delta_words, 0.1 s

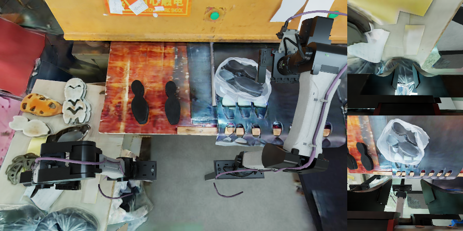R 332 601 347, -1 88 47, 100 1 -1, 87. L -421 934 8, 0 100 0, 100 0 -4, 39. Camera 1051, 1 94 34, 100 -1 0

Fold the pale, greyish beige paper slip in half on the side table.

R right 0 L right 2 up 1 away 1 tipaway 0 open 1
